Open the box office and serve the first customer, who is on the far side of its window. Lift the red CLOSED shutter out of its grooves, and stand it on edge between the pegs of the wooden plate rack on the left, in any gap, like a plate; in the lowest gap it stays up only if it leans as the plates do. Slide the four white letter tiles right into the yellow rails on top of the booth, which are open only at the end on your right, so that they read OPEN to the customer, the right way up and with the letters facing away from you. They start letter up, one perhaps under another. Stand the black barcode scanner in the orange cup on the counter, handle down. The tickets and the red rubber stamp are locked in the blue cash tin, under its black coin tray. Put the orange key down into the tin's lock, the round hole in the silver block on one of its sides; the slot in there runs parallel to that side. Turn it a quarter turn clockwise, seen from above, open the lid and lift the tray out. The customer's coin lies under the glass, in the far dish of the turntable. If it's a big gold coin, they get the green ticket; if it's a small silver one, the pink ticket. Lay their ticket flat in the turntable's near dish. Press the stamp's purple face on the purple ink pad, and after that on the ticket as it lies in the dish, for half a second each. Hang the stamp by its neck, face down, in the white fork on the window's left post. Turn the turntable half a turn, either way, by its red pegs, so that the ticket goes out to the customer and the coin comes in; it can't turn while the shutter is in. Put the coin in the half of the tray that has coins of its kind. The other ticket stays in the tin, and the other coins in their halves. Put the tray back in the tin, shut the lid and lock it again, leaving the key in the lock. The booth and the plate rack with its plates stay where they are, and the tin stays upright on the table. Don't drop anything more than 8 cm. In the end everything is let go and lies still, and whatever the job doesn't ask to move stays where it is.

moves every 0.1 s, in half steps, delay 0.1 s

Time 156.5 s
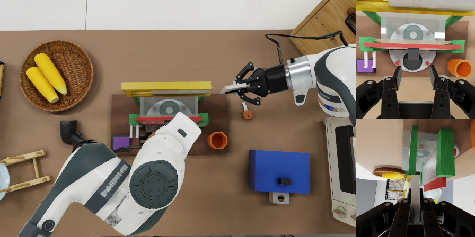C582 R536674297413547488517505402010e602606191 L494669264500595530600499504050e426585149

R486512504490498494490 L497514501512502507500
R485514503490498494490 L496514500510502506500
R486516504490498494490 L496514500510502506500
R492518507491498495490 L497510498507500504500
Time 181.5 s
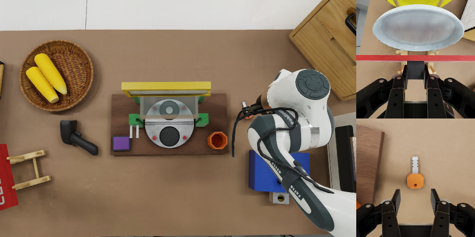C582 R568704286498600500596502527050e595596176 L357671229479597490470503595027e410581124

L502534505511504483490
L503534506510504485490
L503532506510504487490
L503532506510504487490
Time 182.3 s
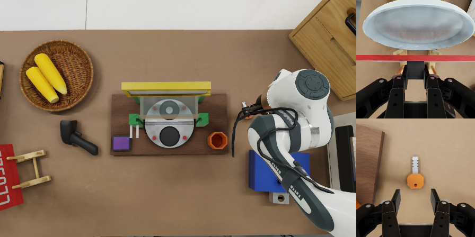C582 R568704286498600500596502527050e595596176 L356676229484598492470503595027e409581125

L506514506508502493490
L505512507508502493490
L504512505507502495490
L503506502505502496490
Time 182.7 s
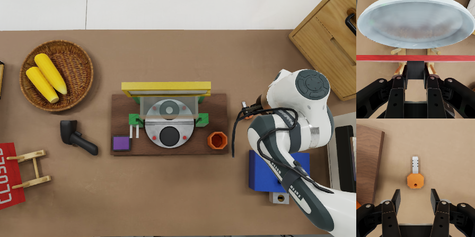C582 R568704286498600500596502527050e595596176 L357677229487599494471501596027e409581125

L503502499
L505502498
L505500498
L504500497
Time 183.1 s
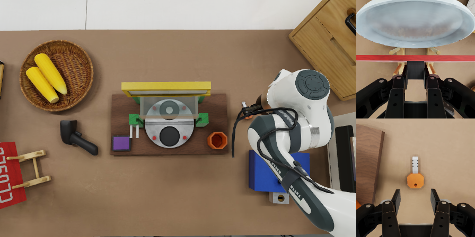C582 R568704286498600500596502527050e595596176 L357677230487599496471501596027e409581125

hold
hold
hold
hold
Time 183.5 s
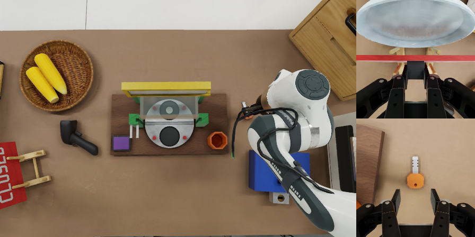C582 R568704286498600500596502527050e595596176 L357677229488599496472500596027e409581124

hold
R499522502 L500500500500500500523
R498546503 L500500500500500500523
R496572507 L500500500500500500523
R495592513503502502500 L500500500500500500515
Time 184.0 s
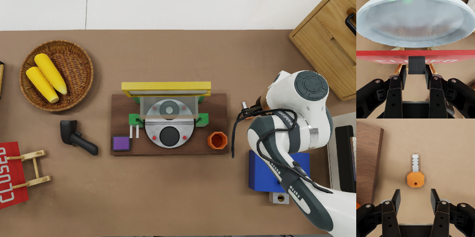C582 R568707284498600499596502527050e595596177 L357677229488599496472500596047e409581124

R495596518
R495590518
R495562518
R495536518
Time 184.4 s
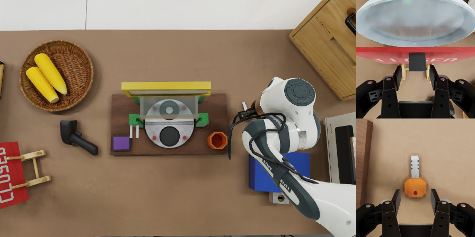C582 R568719284498600499596502527050e594599181 L357677229488599496472500596050e409581124

R495516518 L503476502
R495508518 L506452501
R495506513 L511424504
R496506511 L516404504
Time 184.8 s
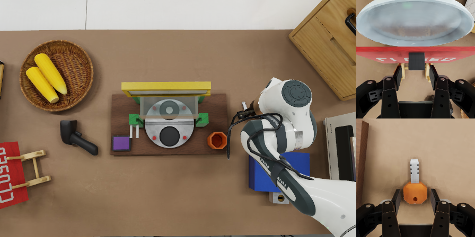C582 R567721285497600500596502526050e594600182 L357674230487599498472499596050e409581123

R498506508 L514412503496502500500
R499504506 L523424513493514501500
R499502506 L531436522491528500500
L539464533488540500500
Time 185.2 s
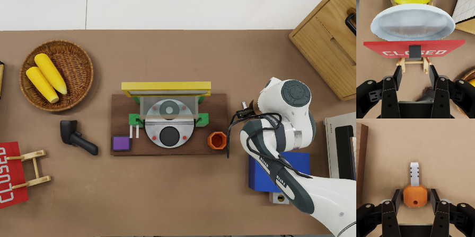C582 R567722286497600501596503526050e594600183 L360662231487599499477498597050e410581120

L542484539488546500500
L541508541488550500500
L538522544486552501500
L535530549487554502500
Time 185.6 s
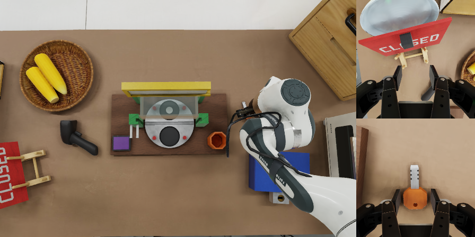C582 R567722287497600501596503526050e594601183 L366661235486599500498500600050e410581121

L533534555490554501500
L533536560492554502500
L533536560492554502500
L534536558492554502505
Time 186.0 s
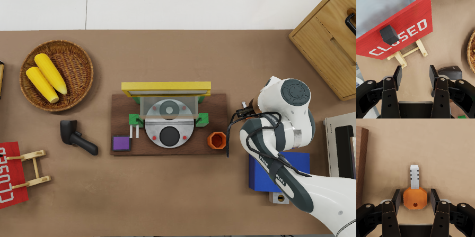C582 R567722287497600501596503526050e594601183 L373666241485599500528504596050e409581126

L534538558492556502505
L534538558492556502505
L534538558492556502500
L535538556492554502500
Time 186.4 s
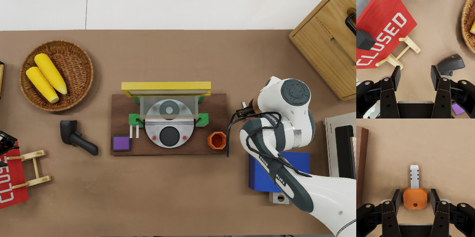C582 R567722287497600501596503526050e594601183 L378671247484599502550507586055e409581130

L537538557492554502500
L536538559492554502500
L536538559492556502500
L535538561493556501500
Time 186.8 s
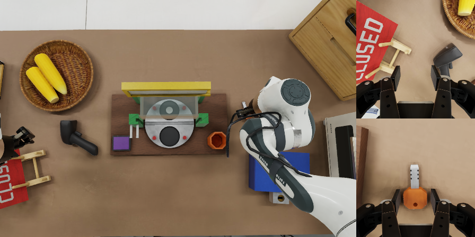C582 R567722287497600501596503526050e594601183 L384677253484599504574510566055e409581136

L537540562493556501500
L537540562492554502500
L538540560492554502500
L539542561492554502505
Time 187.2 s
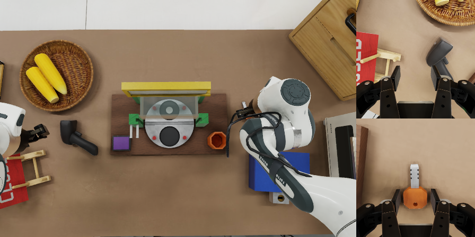C582 R567722286497600500596503526050e594601183 L389681259485599506588511546055e410582141

L539542561492556502505
L536540559492552502505
L532536554493546501500
L526532549495540502500
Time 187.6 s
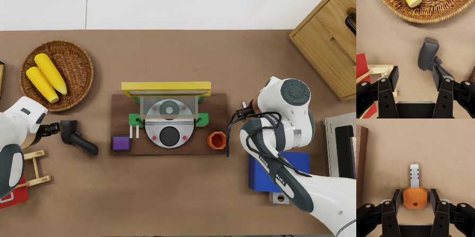C582 R567722286497600500596503526050e594601183 L395687265485599507597513518060e411583147

L518524537495528502500
L516520534495522502500
L515518531496520500500
L515518531496520500500
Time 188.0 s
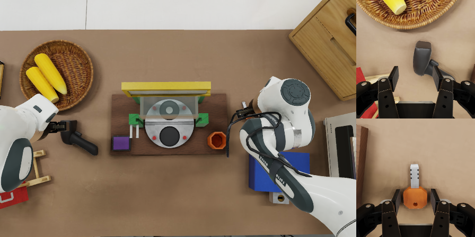C582 R567722286497600500596503526050e594601183 L397689268486599508599514507060e412584151

L514520528496518500500
L514520528496518500500
L516520529496518500500
L512518527496514500500
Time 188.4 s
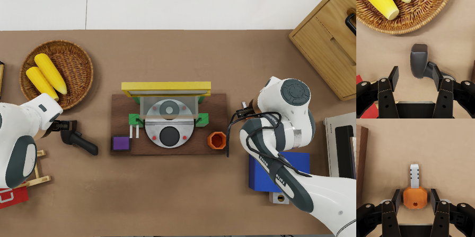C582 R567722286497600500596503526050e594601183 L399691270486599509599514497060e412584153

L510516524497510501500
L507512520497506501500
L505510516
L503510515
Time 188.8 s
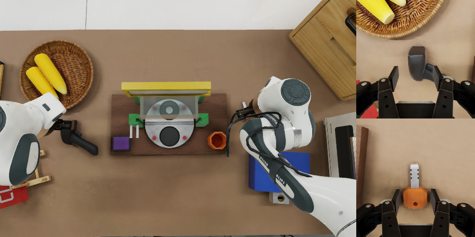C582 R567721287497600500596503526050e594601183 L400691271487599509599514494060e413585154

L503510515
L504510514
L504508509
L503504504
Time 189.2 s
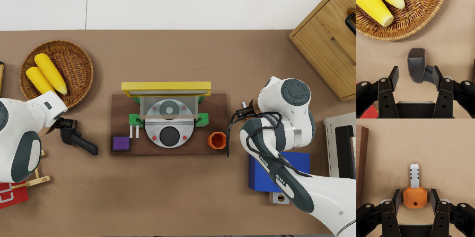C582 R567721286497600500596503526050e594601183 L400693273486599508599514492060e413585156

hold
L499496497
L498496495
L499496493
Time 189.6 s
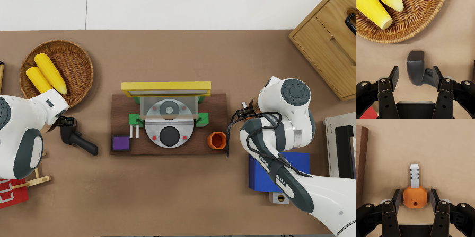C582 R567721286497600500596503526050e594601183 L401693274486599509599514492060e413586157

L498498492
L498498492
L499496493
L498496495
L498496495
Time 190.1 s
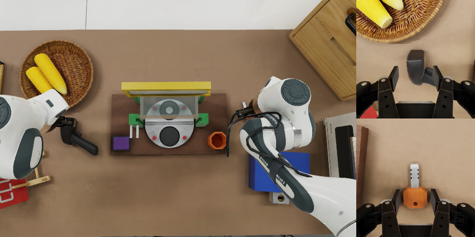C582 R567721286497600500596503526050e594601183 L401693274486599508599514492060e413586157

L499496497
L499496497
hold
hold
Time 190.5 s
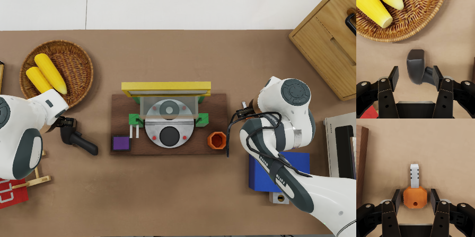C582 R567721286497600500596503526050e594601183 L400692274486599508599514492060e413586157

hold
hold
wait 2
R501500498500500500460
R501500498500500500460
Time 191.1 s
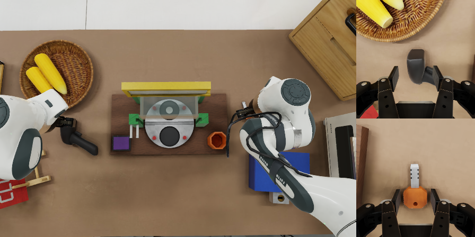C582 R567721286497600500596503526049e594601183 L400692274486599508599514492060e413586157

R501500498500500500460
R501500498500500500464
R501500498500500500464
R501500498500500500464
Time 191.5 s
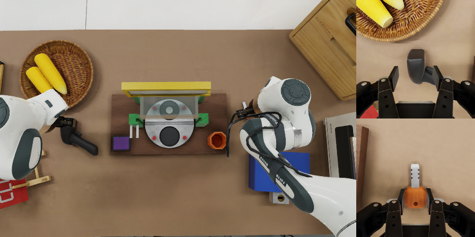C582 R567721286497600500596503526036e594600183 L400692273486599508599514492060e413586157

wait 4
R500476500
R499450502
R494414494
R488384489501498498490
R468376464501494498490
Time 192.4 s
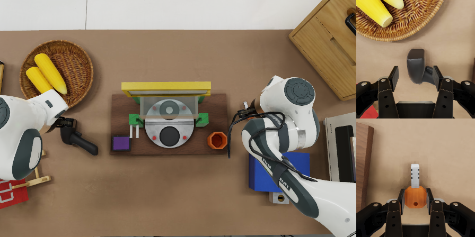C582 R567713285497600500596503527036e594597179 L400693273486599507599514492060e413586157

R449380440501490498490
R439412425501488498490
R438442418501488498490
R443466418502490497490
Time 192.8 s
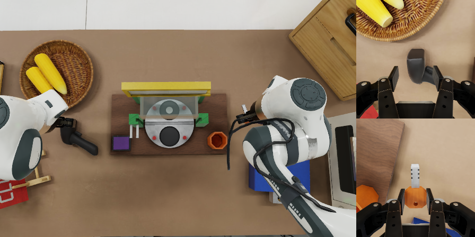C582 R560698278496600500595504532036e595592170 L400692273486599507599514492060e413586157

R461482439502494497490
R462490440502496497490
R459492438502496497490
R451492432502496497490
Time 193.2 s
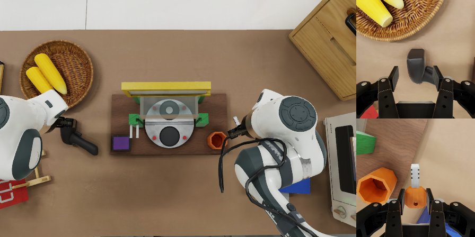C582 R552695266497600499592504539036e595588161 L400692273486599507599514492060e413586157

R442492427504496497490
R441492426504496497490
R441496426505496498490
R440498428505496498490
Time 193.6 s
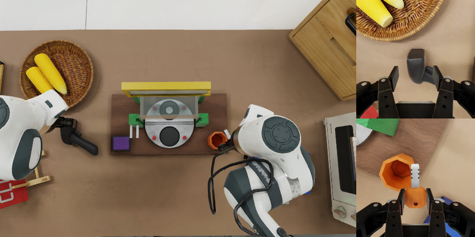C582 R544695256498600498590503544036e595587156 L400692273486599507599514492060e413586157

R447500439506498501490
R446506440506496501490
R443512441506496501490
R437518436506496501490
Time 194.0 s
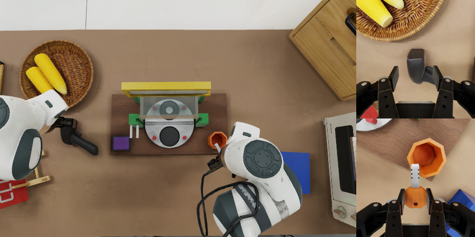C582 R536696243499600498587502549036e595585150 L400692273486599507599514492060e413586157

R448514453507500504490
R449524456507498504490
R450534458507498504490
R447546452505496503490
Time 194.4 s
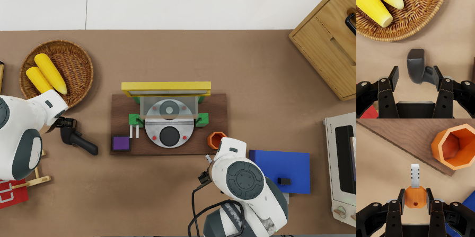C582 R530700235499600498585501553035e594585147 L400692273486599508599514492060e413586157

R453538465
R456546469504500505490
R458550477504500505490
R456554480
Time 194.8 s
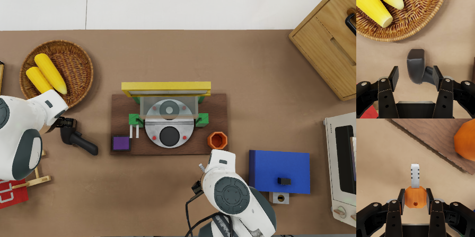C582 R526705228499600499583501556035e593585146 L400692273486599508599514492060e413586157

R461542488
R466540499
R471538507503504502490
R475536511505504503490
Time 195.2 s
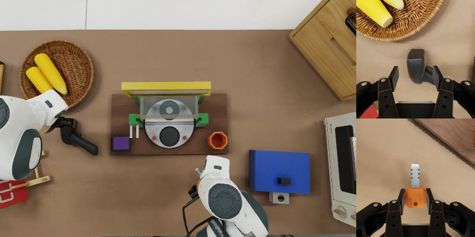C582 R524712224499600498582502558035e592585148 L400693273486599508599514492060e413586157

R477530512505504503490
R477526512505504503490
R479522513504504500490
R479522513504504500490
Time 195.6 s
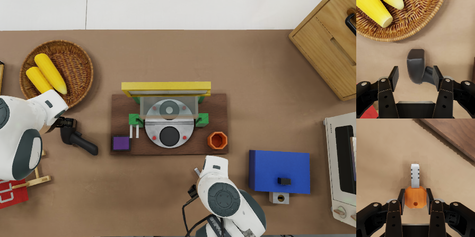C582 R523716224498600498582503558035e591586150 L400693273486599508599514492060e413586157

R478524515506504501490
R478526515506504501490
R478524515506504501490
R479518513504504500490
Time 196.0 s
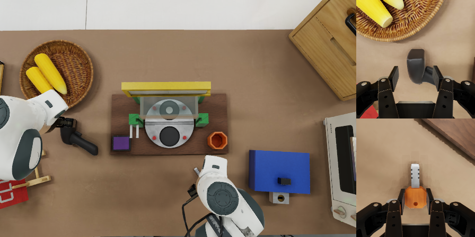C582 R523719224498600498582502558035e590586152 L400693273486599508599514492060e413586157

R479512513504504500490
R478506515506504501490
R478504515506504501490
R478504515506504501490
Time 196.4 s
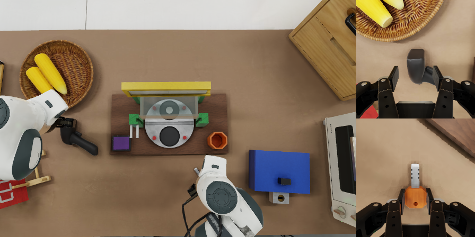C582 R523720224499600498582502558035e590587153 L400693273486599508599514492060e413586157

R479504513506504501490
R480504512
R485502510
R491500509
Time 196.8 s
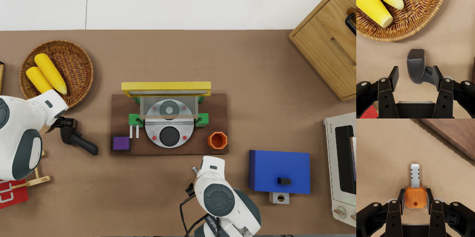C582 R521720225498600501582501557035e589587153 L400693273486599508599514492060e413586157

R496500507
R500500504
hold
hold
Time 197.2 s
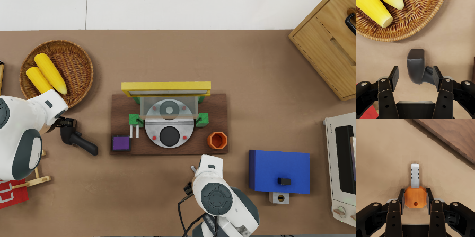C582 R520720226498600501583501556035e589587154 L400693273486599508599514492060e413586157

R504500500
R504500500
R504500500
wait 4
R501500498498500499518 L496522503
R501500498498500499518 L494544506
R501500498498500499518 L491572509500502500500
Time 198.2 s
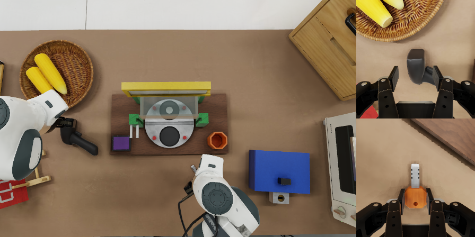C582 R520720226498600501583501556038e589587154 L400693273487599508599514492060e413586157

R501500498498500499513 L488590514
L489592517
L489584517
L494558515
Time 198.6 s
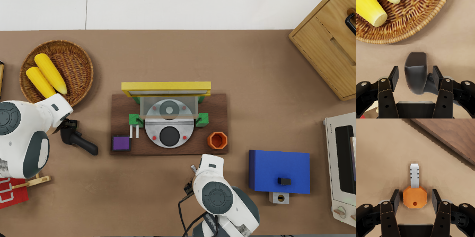C582 R521720226498600501583501556053e589587155 L399705274487599508599514492060e413588161

L498532512
R498476499 L500514509
R500452500 L500504509
R503424499 L500504509
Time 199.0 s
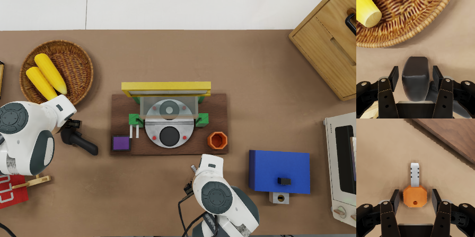C582 R521719226499600500583501556053e589587153 L398709274486599508599514492060e413589164

R506402497 L500504509
R508406493 L501504507
R517404491 L501504507
R525406489 L501504507
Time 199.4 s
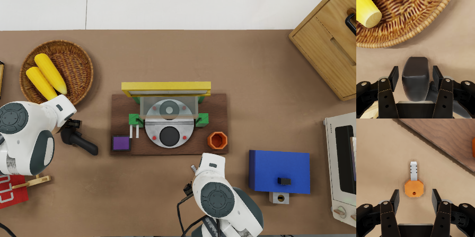C582 R521709227500600501583500555053e591586149 L398709274486599508599514492060e413589165

R528414490 L501502507
R535412490 L499502506
R542410491 L500500504
R546408491
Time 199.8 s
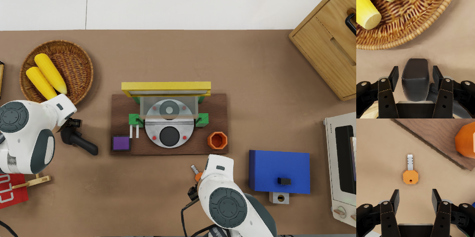C582 R524696226500600501583499555053e596584141 L398710275487599508599514492060e413589165

R548406492
R550406493
R548408492
R548408492
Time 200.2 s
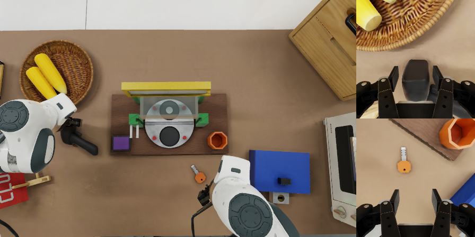C582 R531683226500600501583499555053e600583133 L398710276487599508599514492060e413590166

R548408492
R545410493
R545410493
R545412493498498503500
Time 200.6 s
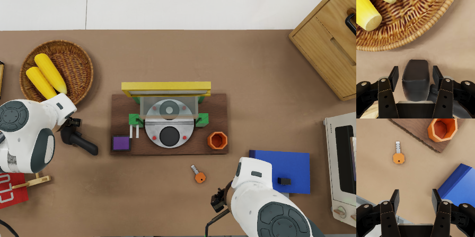C582 R539668226501600501583499555053e604583126 L398710276487599508599514492060e413590166

R542412494
R541412496
R543412496
R542414498
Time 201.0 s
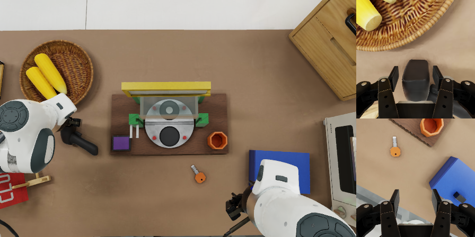C582 R545656225501600500583500555053e607584122 L398710276487599508599514492060e413590166

R544412499502496501500
R544412499
R544412499
R546412503
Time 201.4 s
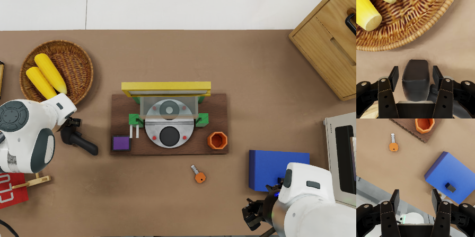C582 R552642224500600500583500555053e608584119 L398710276487599508599514492060e413590166

R545416505
R541426504
R533440507
R527450506
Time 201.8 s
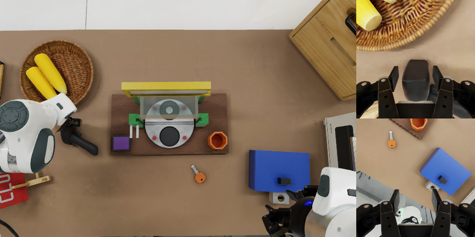C582 R558630223500600500583500555053e609585118 L398710275487599508599514492060e413590166

R522460505
R519466506
R516472509
R516478509
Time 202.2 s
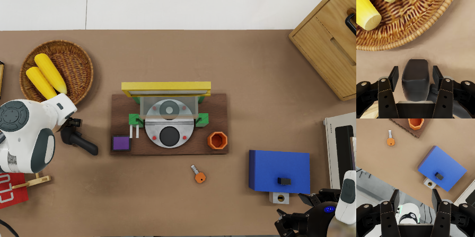C582 R561624223500600500583500555053e609585118 L398710275487599508599514492060e413590166

R513480510
R513482510
R510482510
R510484510
